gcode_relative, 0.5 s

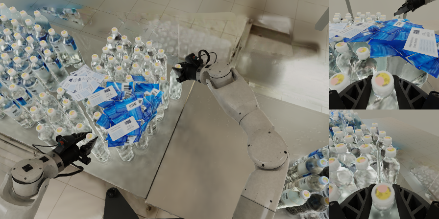R 699 -85 241, 60 61 -51, 71 -71 -1, 29. L 378 245 247, 69 -52 -51, -60 -80 0, 29. Camera 70 -3 1061, 46 -3 -89, -2 -100 2

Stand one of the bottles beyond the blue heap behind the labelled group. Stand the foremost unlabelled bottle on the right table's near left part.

T1 G91 G1 X-0.3 Y-0.9 Z-1.0 A0.0 B0.0 C0.0 S0.0
T2 G91 G1 X-0.1 Y0.1 Z-0.2 A0.0 B0.2 C0.0 S0.0
